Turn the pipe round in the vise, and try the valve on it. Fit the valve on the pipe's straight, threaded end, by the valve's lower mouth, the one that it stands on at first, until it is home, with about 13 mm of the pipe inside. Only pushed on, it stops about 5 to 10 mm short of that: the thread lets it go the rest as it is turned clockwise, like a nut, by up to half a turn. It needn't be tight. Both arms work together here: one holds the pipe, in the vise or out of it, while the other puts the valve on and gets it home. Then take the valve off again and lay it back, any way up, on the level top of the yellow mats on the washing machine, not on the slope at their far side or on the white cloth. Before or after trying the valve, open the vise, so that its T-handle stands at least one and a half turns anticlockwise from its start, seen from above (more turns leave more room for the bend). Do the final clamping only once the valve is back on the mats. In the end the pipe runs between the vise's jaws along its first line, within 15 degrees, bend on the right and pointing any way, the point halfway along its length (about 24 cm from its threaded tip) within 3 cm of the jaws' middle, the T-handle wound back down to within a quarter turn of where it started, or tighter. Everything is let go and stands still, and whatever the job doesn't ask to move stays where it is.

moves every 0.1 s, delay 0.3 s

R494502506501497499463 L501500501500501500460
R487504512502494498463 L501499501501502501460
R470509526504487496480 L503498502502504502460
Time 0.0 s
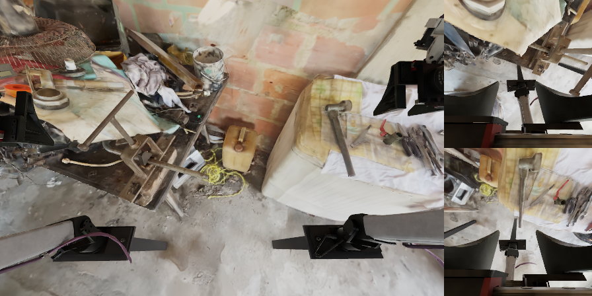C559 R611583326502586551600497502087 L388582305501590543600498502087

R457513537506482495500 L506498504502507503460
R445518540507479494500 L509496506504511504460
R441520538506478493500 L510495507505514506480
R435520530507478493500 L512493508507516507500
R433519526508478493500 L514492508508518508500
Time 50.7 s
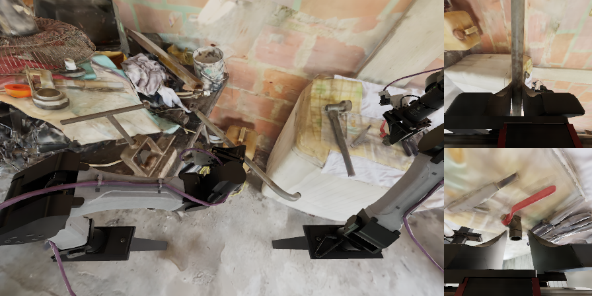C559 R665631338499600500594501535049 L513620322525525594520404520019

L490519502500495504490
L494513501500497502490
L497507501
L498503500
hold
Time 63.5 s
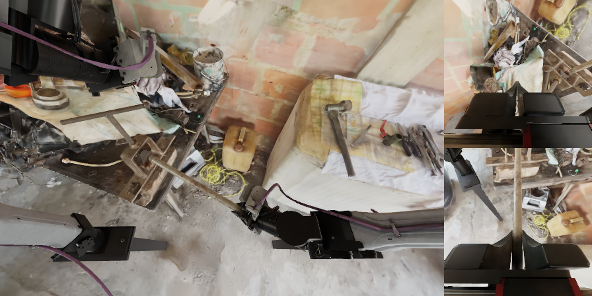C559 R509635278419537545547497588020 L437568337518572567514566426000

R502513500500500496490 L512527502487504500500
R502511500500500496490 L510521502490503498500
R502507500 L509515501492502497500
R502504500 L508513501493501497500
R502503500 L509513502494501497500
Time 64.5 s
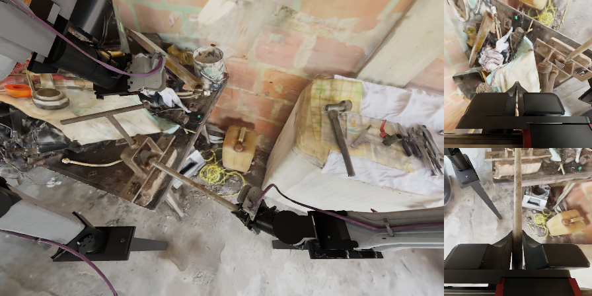C559 R509637278419540544546496589020 L438577338516584552504552414000

L502503499
L500502499
hold
hold
hold
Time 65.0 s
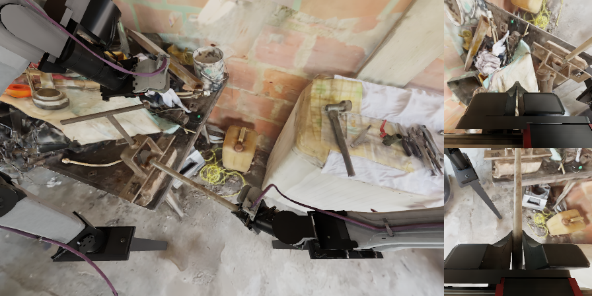C559 R509637278420540544546496589020 L440580339519586548504548412000

hold
hold
L499498499
L499497499
L499497499
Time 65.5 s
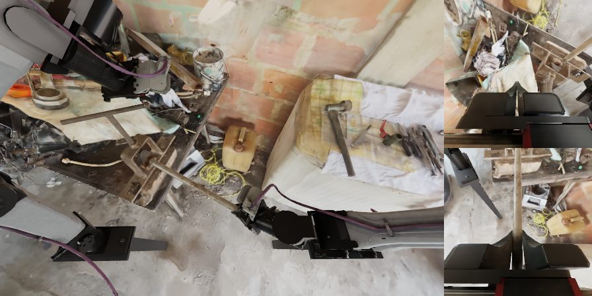C559 R509638278420540544546496589020 L440581339519586547503547412000

R499502501 L499497499
R497504503 L499497499
R494508505 L499498499
R490509507 L499498500
R490508507
R491506505
R492503503
R491501502500499503490
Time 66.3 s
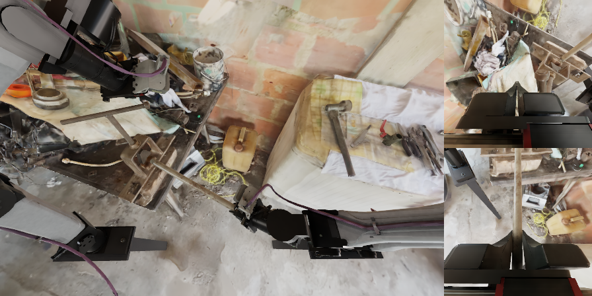C559 R508642280421541545547495588020 L440580339519586548504548412000

R491500502500499503490
R492502502
R491501503
R488498504
R486496506500499503490
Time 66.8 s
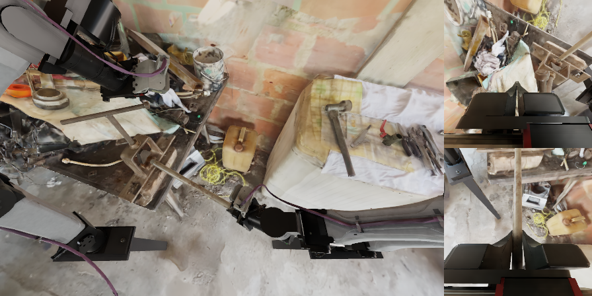C559 R506645281421541545547494588020 L440580339519586548504548412000

R483492507500499504490
R484488507500499505490
R484484506500500506490
R483481505500500507490
R483481505500500507490
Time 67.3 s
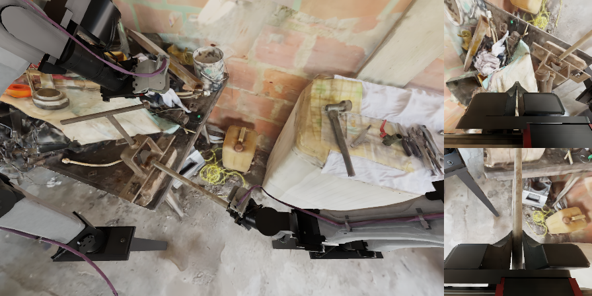C559 R506649281422545544546493588020 L440580339519586548504548412000

R483480505500500507490
R483480505500500507490
R483480505500500507490
R483480505500500507490
R485479504500500507490
R487479503500500507490
R491478501500500507490
R496478498500500507490
R499476497500500507490
R502475495500500507490
R503478495500500506490
R504482495500500505490
R504487494499500503490
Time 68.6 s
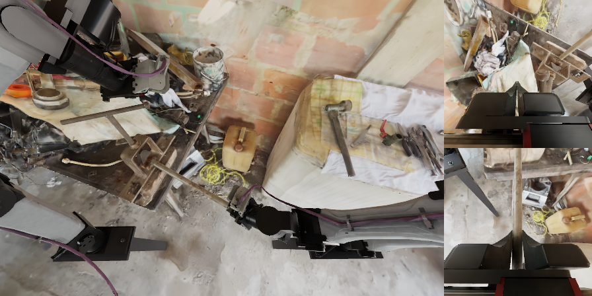C559 R506646281422543545546493588020 L440580339519586548504548412000

R504490494
R503491495499500503490
R502492496499500503490
R501492496499500503490
R502492496499500503490
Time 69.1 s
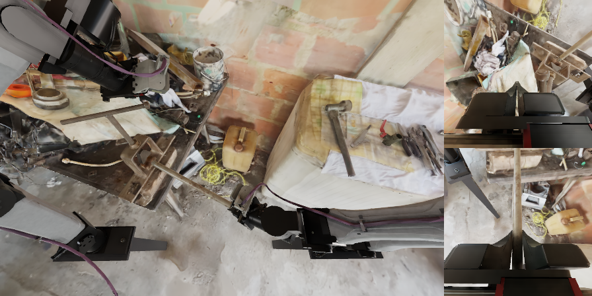C559 R507644281421542545547493588020 L440580339519586548504548412000

R501492496499500504490
R501493497499500503490
R502497498
R502500499
R502502500
R503503500
